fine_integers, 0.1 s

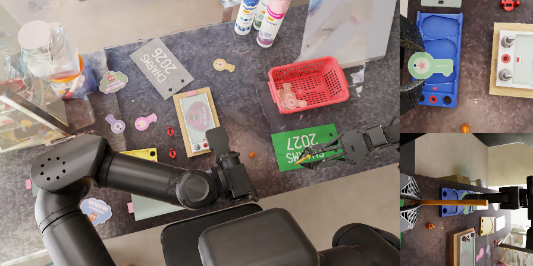R 229 -255 104, 1 87 -49, 100 -1 0, 6. L 220 -32 56, 1 1 -100, 7 -100 -1, 44. Camera 166 54 931, 25 -6 -97, -25 -97 0
22921,-25514,10380,-15810,-15711,-9293,639,21956,-3224,5560,-31286,-1086,-184,4390

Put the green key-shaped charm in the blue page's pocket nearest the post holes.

22923,-25513,10363,-15784,-15713,-9285,0,21587,-4388,4135,-31291,-1103,-76,3768
